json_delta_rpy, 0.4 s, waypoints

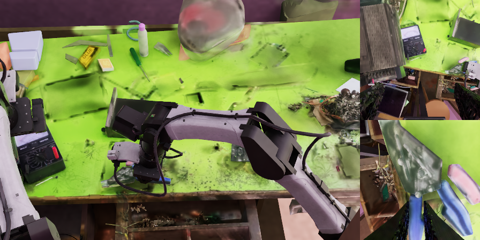R 277 109 43, 4 21 -98, 96 -29 -2, 20. L 279 356 314, 47 -1 -88, 1 -100 2, 94. Camera -331 129 1040, 61 -11 -78, -18 -98 0

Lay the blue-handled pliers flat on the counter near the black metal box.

{"right": {"position": {"x": 0.6, "y": -0.9, "z": -32.6}, "rotation": {"roll": -2.3, "pitch": -0.3, "yaw": 0.7}, "grip": 0.08}, "left": {"position": {"x": -0.1, "y": 0.0, "z": 0.0}}}
